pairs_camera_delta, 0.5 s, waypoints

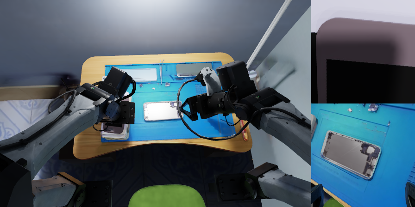R 119 5 687, -53 5 85, 82 -22 53, 88. L -128 39 723, 1 18 98, 100 1 -1, 84. Camera 737, 1 -37 -93

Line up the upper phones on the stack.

R: grip=-1 | L: position x=-7 y=+11 z=+14 rotation rx=-1.3 ry=-3.1 rz=+0.2 grip=-40
